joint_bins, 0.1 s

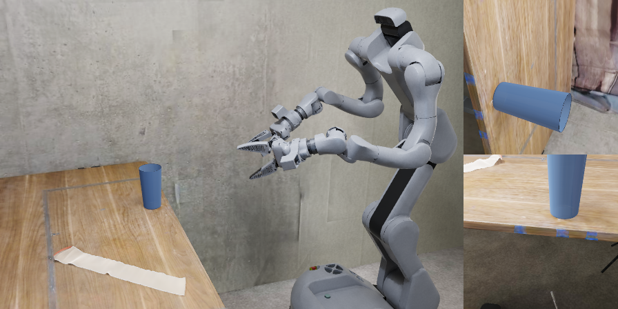R joints -86 -10 4 -150 9 -54 5, 484 -198 185, 85 16 -50, 18 -98 0, 118. L joints 57 4 -6 -115 -117 26 46, 629 88 246, 80 -50 -32, 37 0 93, 119. Base. Camera 1212 1728 912, -29 -89 -34, -95 31 0

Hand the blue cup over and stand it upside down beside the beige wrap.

128 128 128 128 128 128 128 252 128 128 128 128 128 128 128 253 132 128 128
